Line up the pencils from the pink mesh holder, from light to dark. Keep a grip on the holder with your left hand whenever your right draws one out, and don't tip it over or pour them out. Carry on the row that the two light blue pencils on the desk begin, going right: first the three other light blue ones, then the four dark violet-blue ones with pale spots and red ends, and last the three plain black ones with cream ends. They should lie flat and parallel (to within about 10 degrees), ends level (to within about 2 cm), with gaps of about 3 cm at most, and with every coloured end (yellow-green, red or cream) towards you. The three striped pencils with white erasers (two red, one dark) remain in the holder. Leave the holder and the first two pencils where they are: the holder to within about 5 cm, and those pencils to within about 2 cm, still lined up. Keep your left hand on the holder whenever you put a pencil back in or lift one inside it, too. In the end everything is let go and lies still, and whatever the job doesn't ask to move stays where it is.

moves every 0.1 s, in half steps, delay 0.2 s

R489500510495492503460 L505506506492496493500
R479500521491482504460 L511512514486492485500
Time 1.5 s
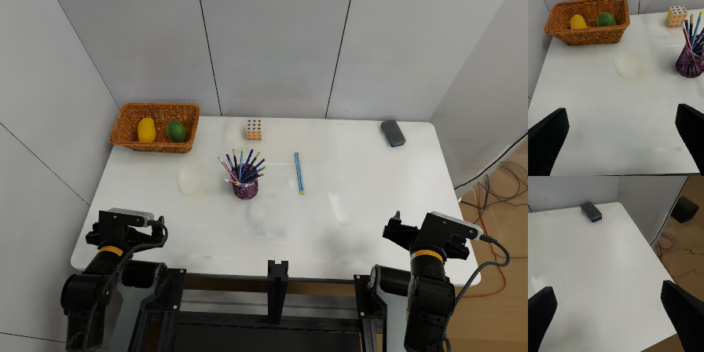C559 R589671323535549580593492465100 L422675328501554584600502498100

R453498541479464508460 L520522528473484471500
R434496556472452511460 L530528539465478459500
R403496571466440512464 L539536552456470446500
R383496579461432510481 L543538561451466439500
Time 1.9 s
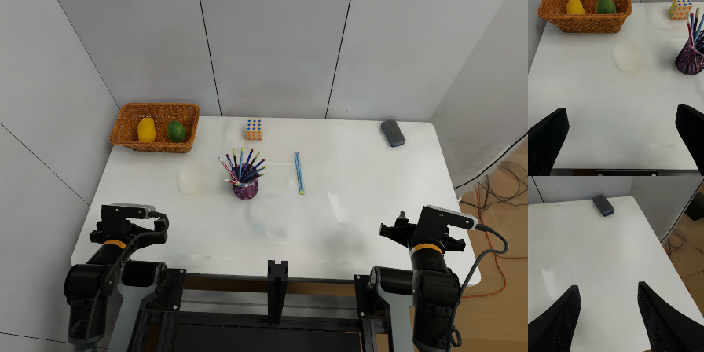C559 R585672327523556580597493476046 L424678330501563577600495503100

R375496576464436508495 L546538567449460436500
R403492556478454504500 L532520549469472455500
R400494555479460502500 L532520549469470455500
R390496558479462497500 L538528555463466451500
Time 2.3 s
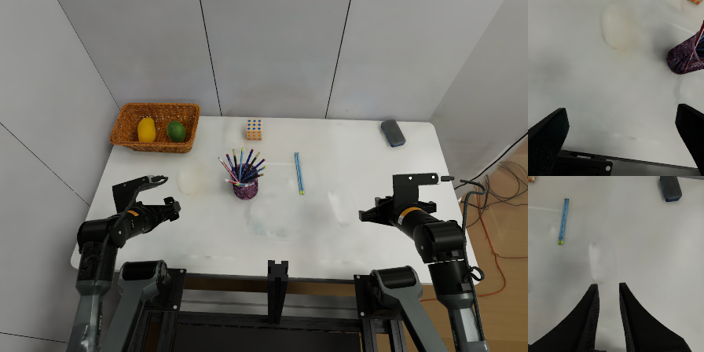C559 R565672339488575565598499519019 L431686339512583554590467530100

R364500564476454496500 L543538566454460442500
R350504557478454495500 L546540573451454439500
R345508553479458494500 L549542574451452439500
R345512546484462494500 L553544577451450439500
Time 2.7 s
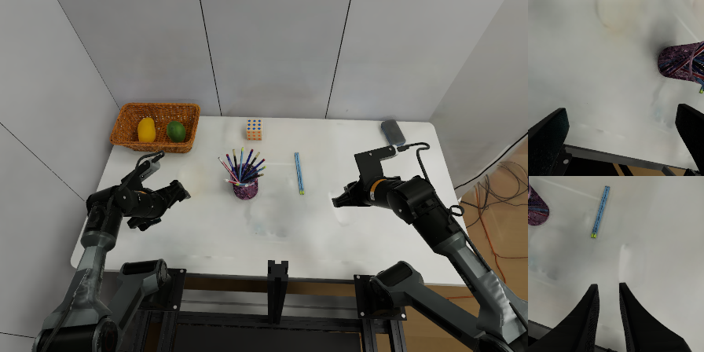C559 R549672347479583551593500537019 L437692345525589538574457551100

R345514542488464493500 L553546577450448442500
R343516538490466494500 L554546579448448443500
R344518536492468493500 L554546580448448443500
R357522529495472494500 L557546581446448444500
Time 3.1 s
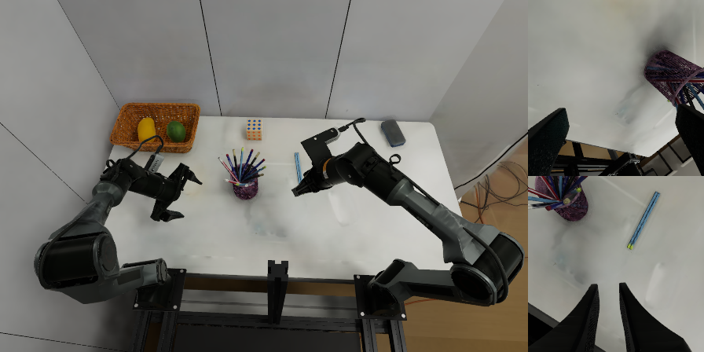C559 R524675355475590536583501556019 L445701356547586519543459581100

R369524523497474495500 L560546582446450444500
R401520515497480495500 L557540577450454447500
R425516510498484496500 L557534568453458449500
R460508504498490496500 L548522552462468458500
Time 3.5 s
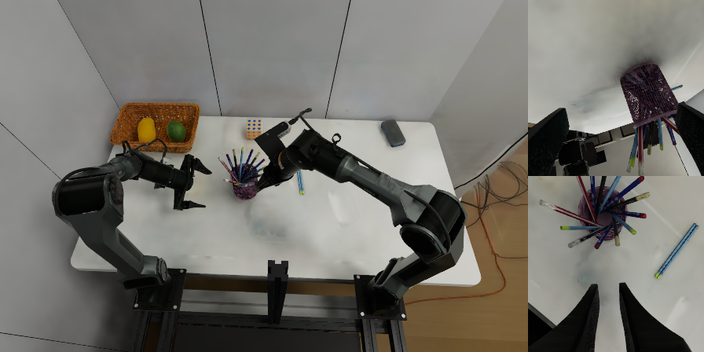C559 R501679361473592529573501568019 L454710369566574511507479598100

R482504500499494498500 L540514541470474466500
R495502498 L527504523482486477500
L519496511491494486500
L512492503496500491500
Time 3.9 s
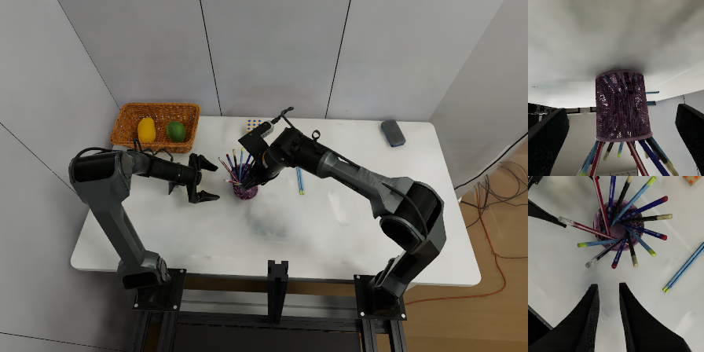C559 R494681362472592527570500571019 L459715378578562511486500599100

L512492501497500495500
L512492501497500495500
L511494499497500495500
L509494500497500495500
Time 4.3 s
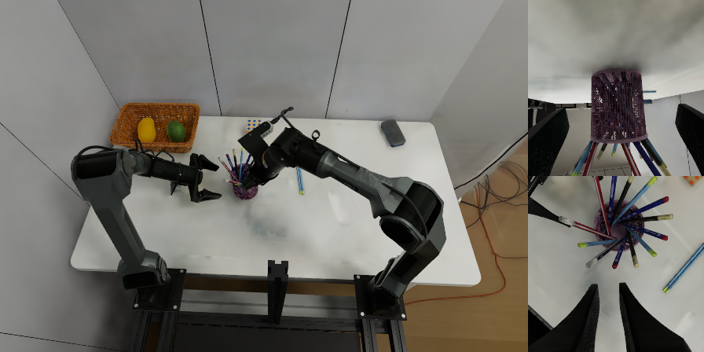C559 R494681362472592527570500572019 L460715379579560511484502599100

L509494500
L509494500
L509494500
L509494500
L509494500
L507494501
L503496501
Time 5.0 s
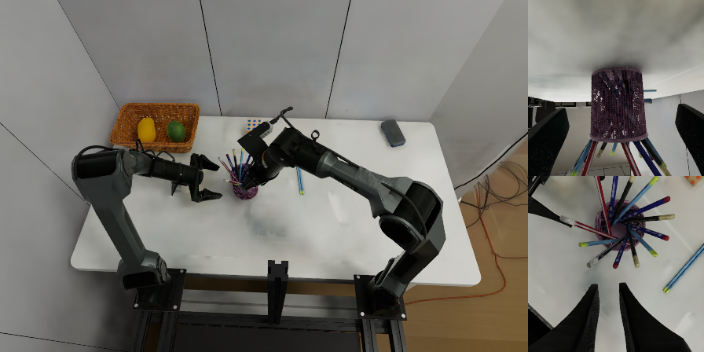C559 R494681362472592527569500572019 L461715379580559511484503599100

hold
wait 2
R505502511495508504500 L514504502500502496500
R510506520490514511500 L528510502501500493500
R522516541479530526500 L547516502504500489500
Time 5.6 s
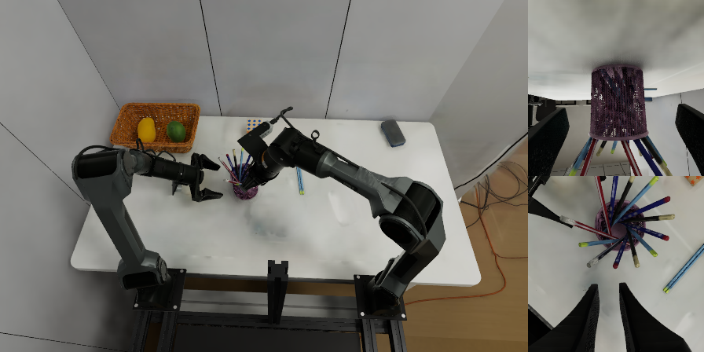C559 R494681362472592527569500572019 L462715379580558511484504599100

R531522560471544536500 L559520503505500487500
R535532572467552543500 L558520501502500490500
R533534573465556543500 L554518501502500495500
R522534560473546535500 L542514500501500497500
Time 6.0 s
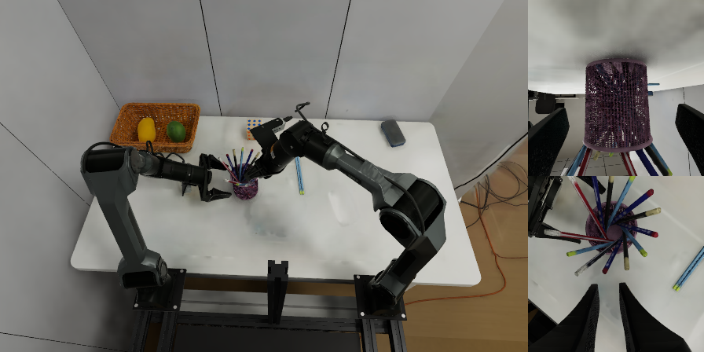C559 R497683368464591521579518558019 L469716380584553511485504599100

R512532548480536527500 L536514500
R505520529490520516500 L528514502502500499500
R503512516495510509500 L524512504
R504506509500504504500 L513510505
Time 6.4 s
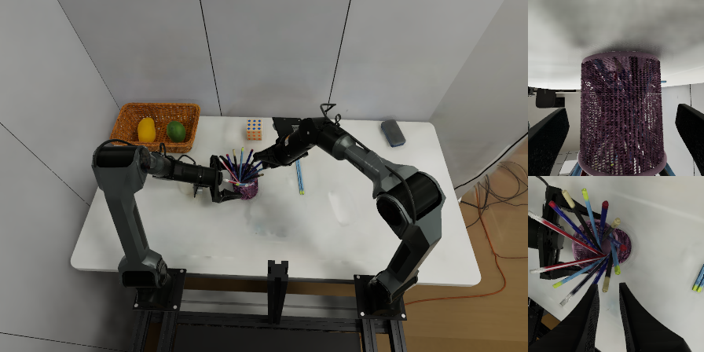C559 R500689376452586517585541534019 L477717380586550511485505599100

R505504506 L504506505
R508506507 L498506505
R508506507 L497506504
R508504507 L497506504
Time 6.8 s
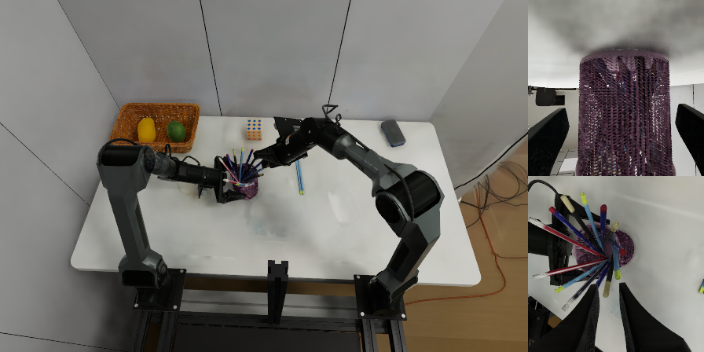C559 R499689376450585516584543532019 L480718380587549510485505599100

R508504507 L497506504
R508504507 L497506504
R508504507 L497506504
R508504507 L496504502
R508504507
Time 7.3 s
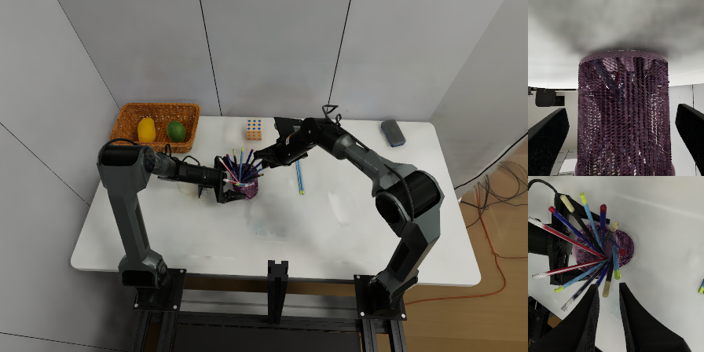C559 R500689376450585516584543532019 L480718380586549511485505599100

R505502506
R502500504
hold
hold
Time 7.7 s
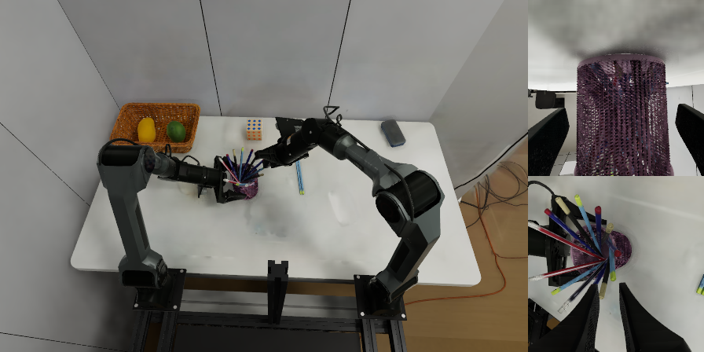C559 R500690377450585517585543531019 L479719380586550511485504599100

hold
L500500500500500500495
L500500500500500500495
L500500500500500500490
L500500500500500500490
L500500500500500500490
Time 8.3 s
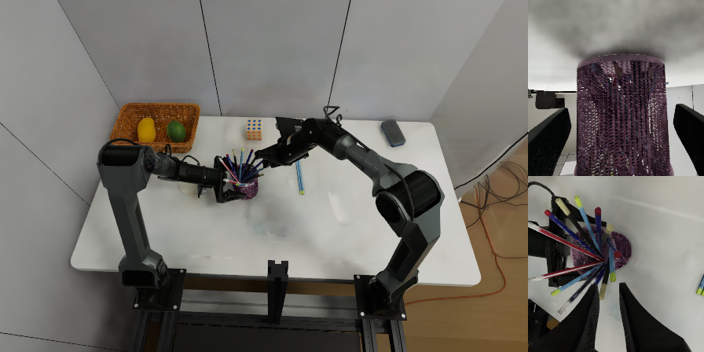C559 R500690377450585517585543531019 L479719380586550511485504599092

L500500500500500500490
L500500500500500500490
L500500500500500500490
L500500500500500500495
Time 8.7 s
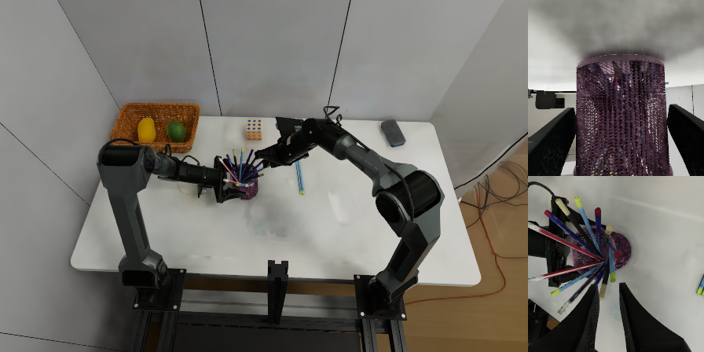C559 R500690377450585517585543531019 L479719380586550511485504599084

L500500500500500500495
L500500500500500500495
L500500500500500500505
hold
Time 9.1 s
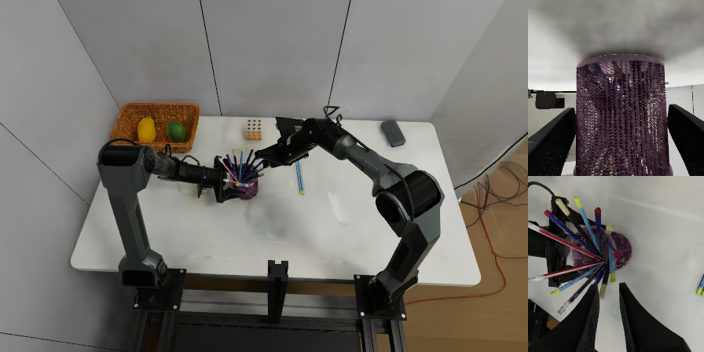C559 R500690377450585517585543531019 L479719380586550511485504599084

hold
R498510505498510505500
R495520509495520509500
R486532513495518509500
R478538515496512506500
R475538512
R475540508
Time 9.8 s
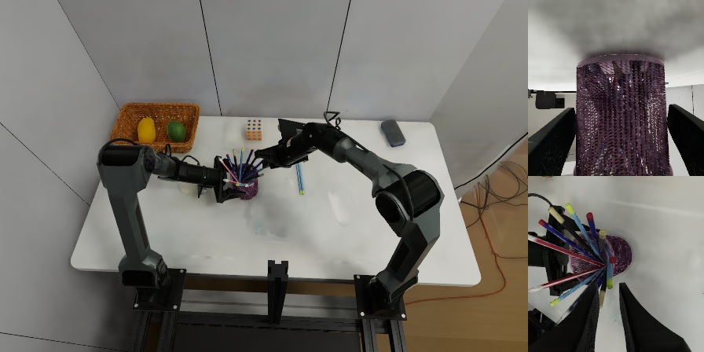C559 R500693379449583521585547523019 L479719380586550511485504599084

R483528502
R488516499
R493508499
R495506498
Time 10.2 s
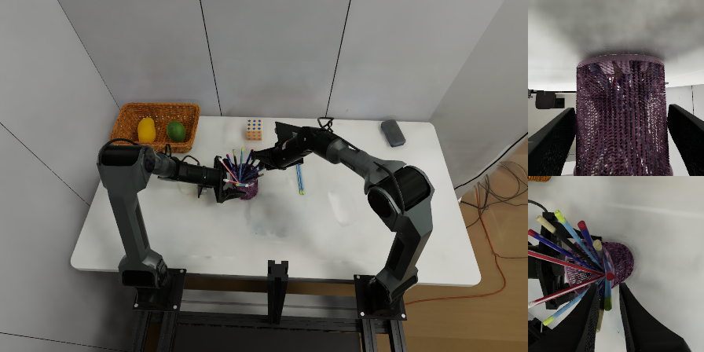C559 R497697380448583521585548520019 L479719380586550511485504599084

R495506498
R495506498
R495506498
R495506498
R495504498
R496502497
R497498499
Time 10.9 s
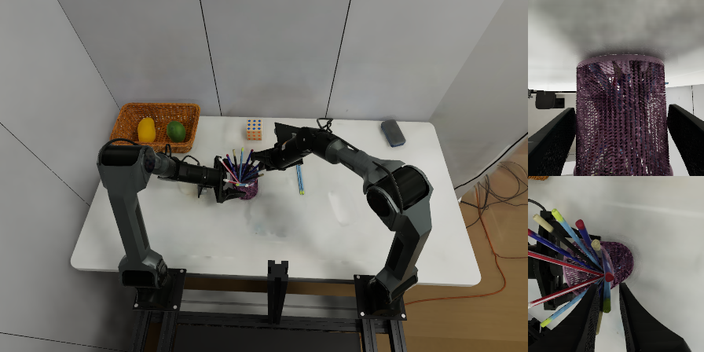C559 R497698380449583521585548521019 L479719380586550511485504599084

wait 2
R498498501503500501495
R498498501503498501495
R498498501501500502495
R500500500500500500495
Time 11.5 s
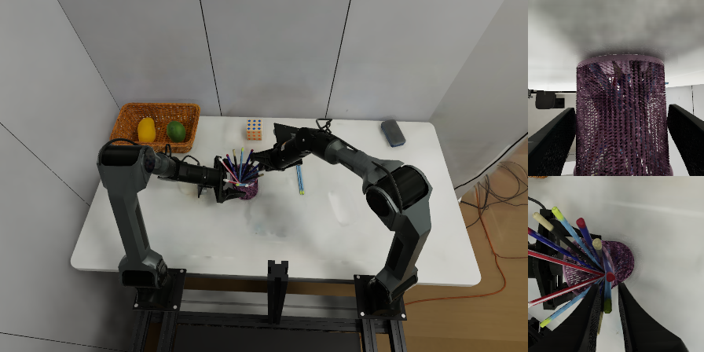C559 R496698380448583521585548521015 L479719380586550511485504599084

R502500499500500500495
R502500499500500500495
R502500499500500500495
R502500499500500500495
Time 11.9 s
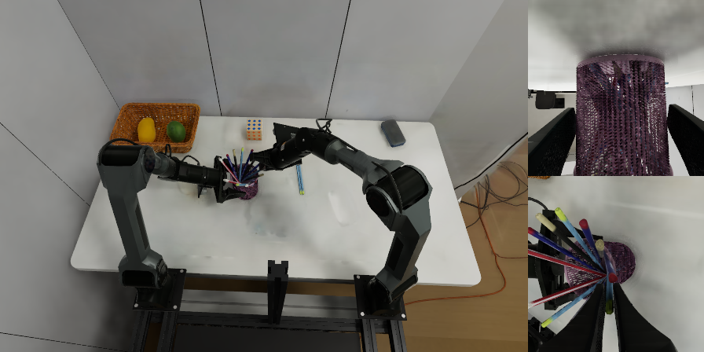C559 R496698380448583521585548522007 L479719380586550511485504599084

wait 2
R502500499500500500508
hold
R511486495502498499500
R522470491501496497500
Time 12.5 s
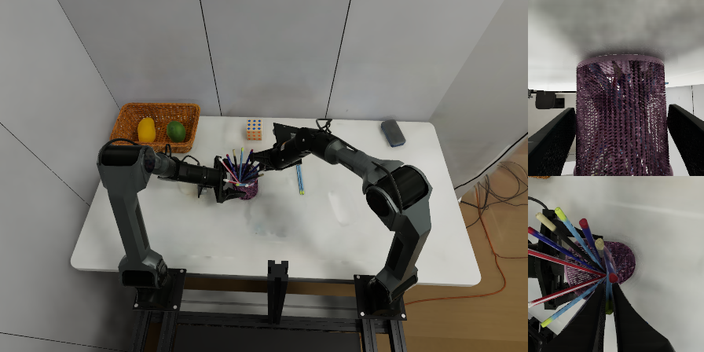C559 R496698380448583521585548522006 L479719380586550511485504599084

R534448483503494496500
R548432479505490496500
R550418474507490497500
R545412469510488497500
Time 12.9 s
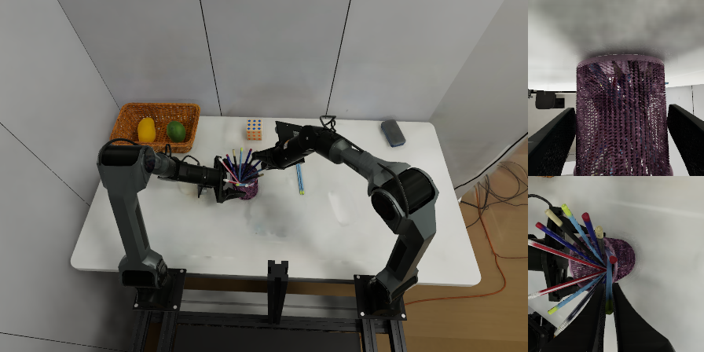C559 R498693379448583520585548524006 L479719380586550511485504599084

R535410472515490504500
R527410478520492510500
R521416488528500517500
R519426493530504521500
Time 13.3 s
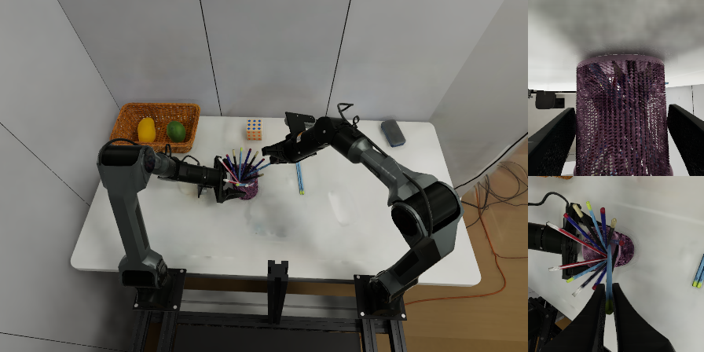C559 R505677374445579525582547534006 L479719380586550511485504599084

R525446515540516523500
R534458533552526524500
R558518552553540508500
R577570563548550494500
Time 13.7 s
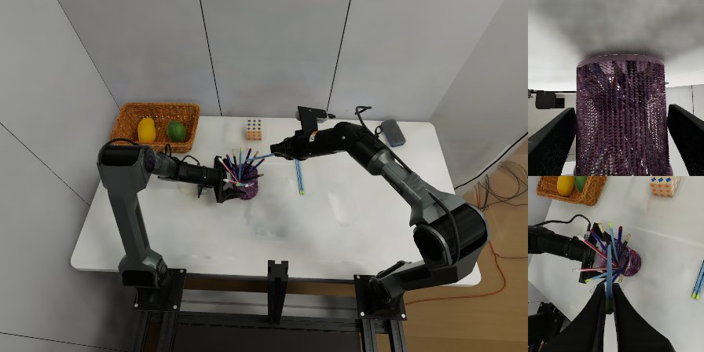C559 R507669374438568539578549539006 L479719380586550511485504599084

R590610561538552477500
R593624550530552466500
R591628541523550456500
R591628532518550449500
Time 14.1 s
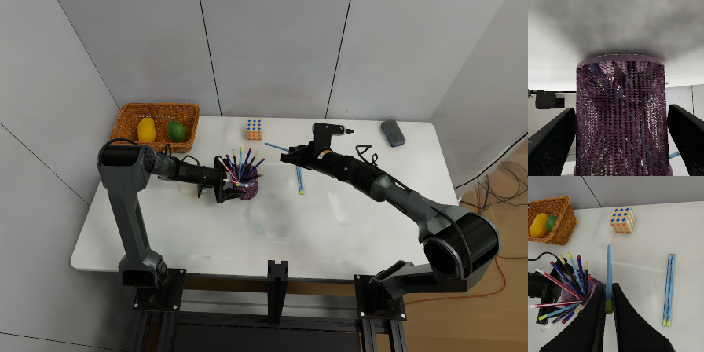C559 R519681382454557568588537529006 L479719380586550511485504599084

R568612521512538452500
R544594512508524456500
R519576498505512473500
R509568487504504485500
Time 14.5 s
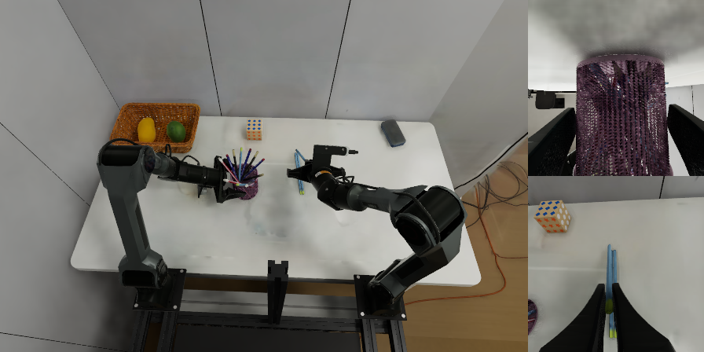C559 R532702386488558580599510508006 L479719380586550511485504599084

R504564476502502495500
R501568470
R500576469
R501580470
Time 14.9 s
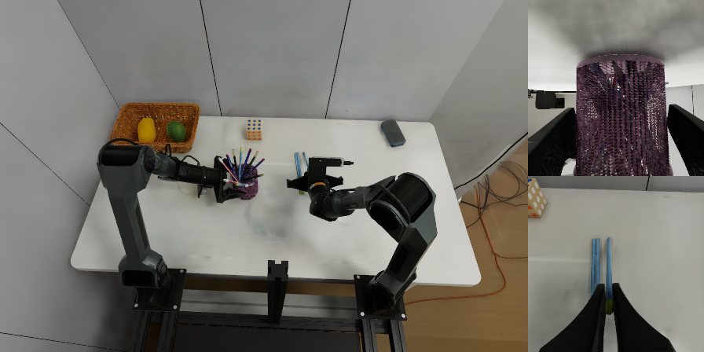C559 R534712384497556583600500504006 L479719380586550511485504599084

R499572476
R500564482
R500550487
R499540489
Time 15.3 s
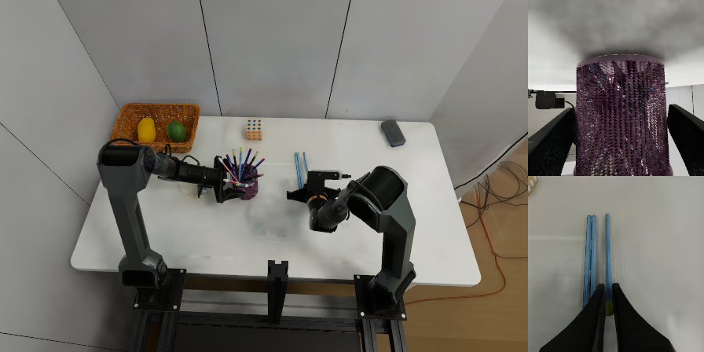C559 R534723381498556583600500503006 L479719380586550511485504599084

R500528491
R500520491
R498514492
R500512491
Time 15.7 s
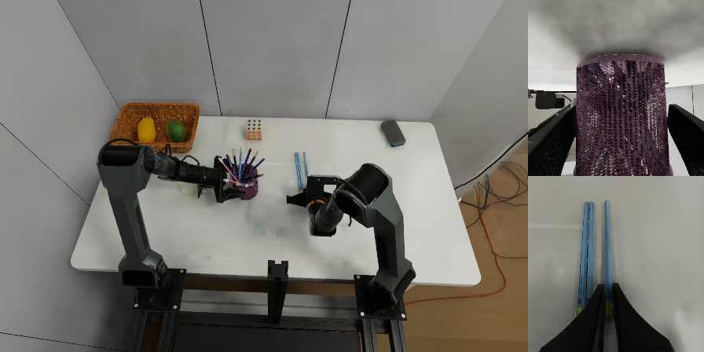C559 R534727380497556583600500503006 L479719380586550511485504599084

R501512493
R498512492
R498512492
R501512493
R501512493
R501512493
R499512494
R499512494
R499510494
R499508494
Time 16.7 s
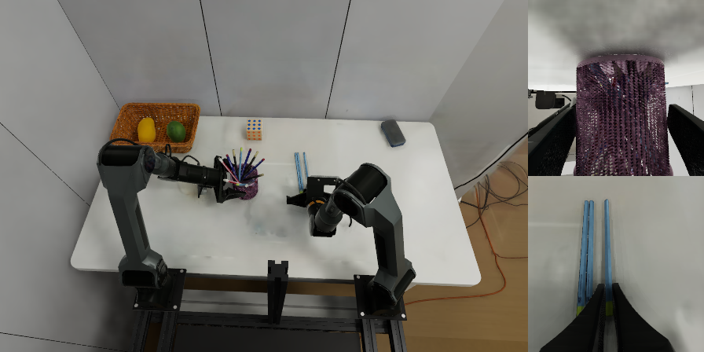C559 R534728380497556583600500503006 L479719380586550511485504599084

R499508494
R500508496
R500508496
R500506496
R500506496
R500506496
R500506496
R500506496
R500506496
R500504496
R501504497
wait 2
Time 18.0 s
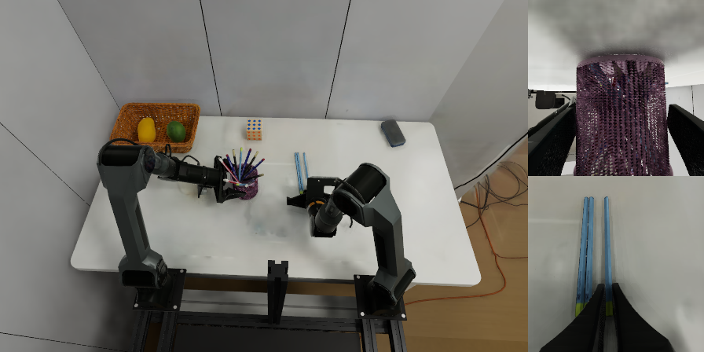C559 R534729379497557582600500504006 L479719380586550511485504599084

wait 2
R499502498500500500514
R499500498500500500513
R498498501500500500507
R496496502
R497494504
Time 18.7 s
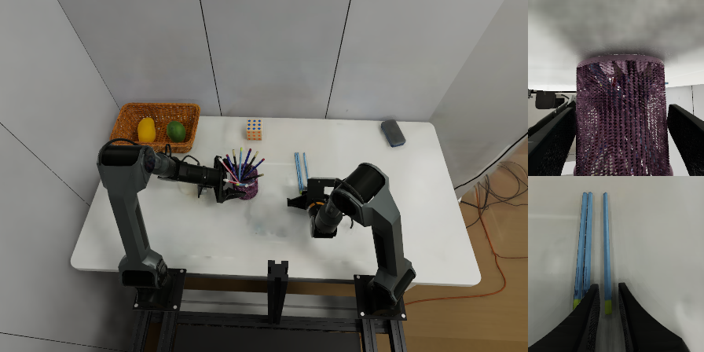C559 R534729379497558581600499504018 L479719380586550511485504599084

R497494504
R496480515499498507500
R495466527495496513500
R489430541492492524500
R482400551491490531500
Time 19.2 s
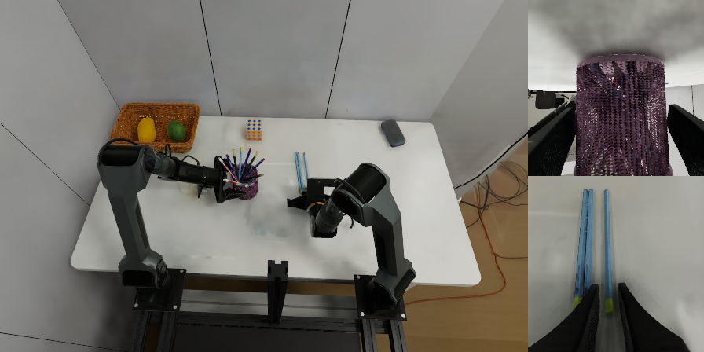C559 R534729379496560580600501505018 L479719380586550511485504599084

R461368548489484537500
R448352539488478539500
R421354525483474535500
R406362517478472528500
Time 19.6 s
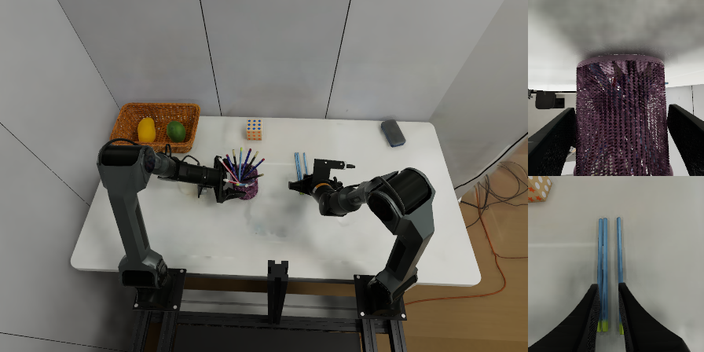C559 R530713385478565573597522511018 L479719380586550511485504599084

R387386515473472518500
R419422512480482510500
R415432517477486502500
R392444515471488492500
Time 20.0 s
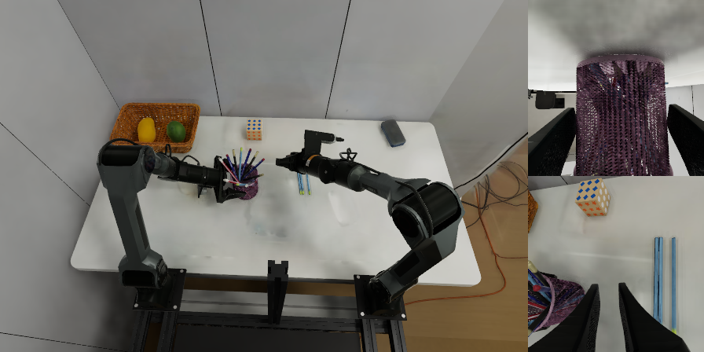C559 R516697388460569561591536519018 L479719380586550511485504599084

R362442513465488488500
R368456506469498482500
R385476502471504476500
R420500501478508477500
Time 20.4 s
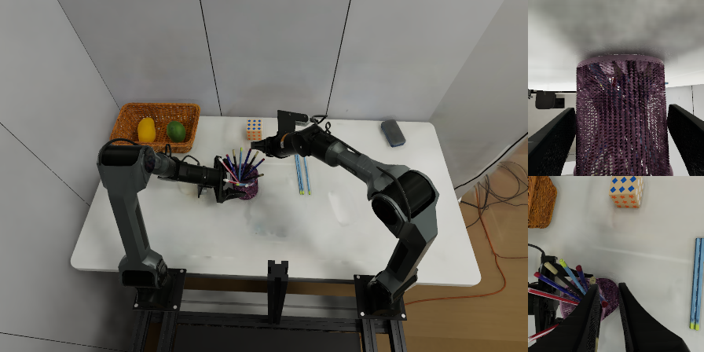C559 R497689391460580545592535519018 L479719380586550511485504599084

R449510505484510481500
R476504505492508488500
R490492507498504496500
R496482506
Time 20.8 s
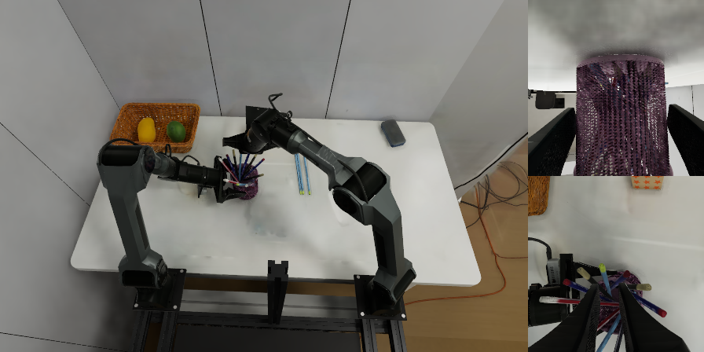C559 R483691390473590534596525512018 L479719380586550511485504599084

R496476506504500505500
R494476505504500505500
R494476505504500505500
R494476505504500505500
R496476506504500505500
R496476506504500505500
R495480504
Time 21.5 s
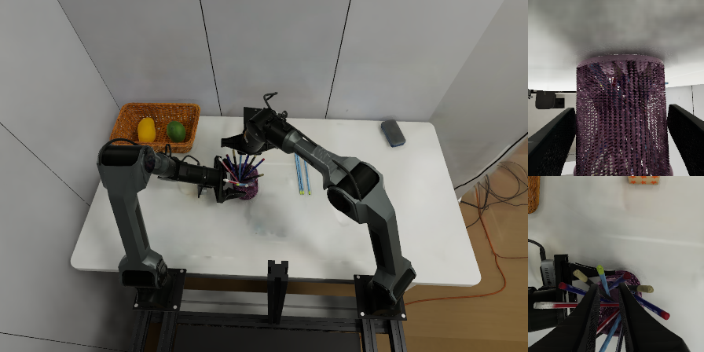C559 R483692391475591533597523511018 L479719380586550511485504599084

R495480504
R497480504
R497482504
R497484504
R497484504
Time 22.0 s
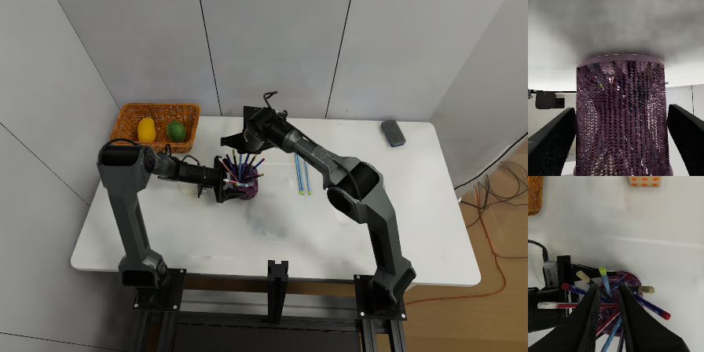C559 R483692391475591533597523511018 L479719380586550511485504599084

R497484504
R497484504
R497484504
R497484504
R496486502
R498488501
R500490500
R500492500
R500490500
